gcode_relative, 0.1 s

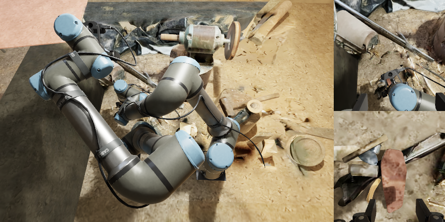R 407 291 109, 15 5 -99, 33 -95 0, 55. L 379 296 597, 46 -3 -89, -3 -100 1, 88. Camera -197 4 1206, 47 1 -88, 3 -100 1

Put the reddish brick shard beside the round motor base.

T1 G91 G1 X0.6 Y0.0 Z-2.1 A0.0 B0.0 C0.0 S55.6
T2 G91 G1 X0.0 Y0.0 Z0.0 A0.0 B0.0 C0.0 S87.6
